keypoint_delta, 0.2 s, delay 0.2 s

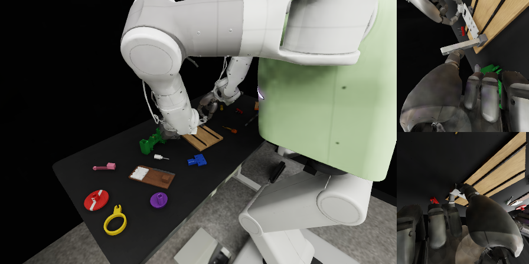R 42 517 877, -3 100 1, 62 2 -79, 20, tips -43 -82 195, -42 -109 196, -24 -79 96, -4 -83 91, 16 -88 80. L -101 457 709, 31 56 77, -81 58 -9, 48, tips -48 67 199, -48 126 200, -25 76 99, -5 79 94, 14 82 85. Camera 564, 0 57 82, 100 0 0

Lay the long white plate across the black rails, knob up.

R499505500512500483488499514t500500500i500499500 L500500500504497501497502500i500500500
